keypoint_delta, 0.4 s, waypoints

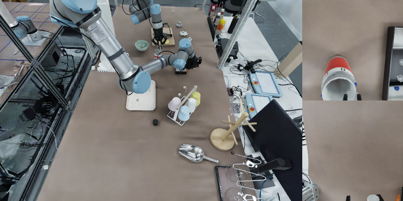R 366 876 965, 47 86 22, -88 47 5, 43. L 83 823 1146, 17 97 -14, 98 -18 -5, 16. Camera 1000, 0 81 58, 100 0 0

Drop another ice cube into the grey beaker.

R500500500504498499496502500 L481504500485502501517496500
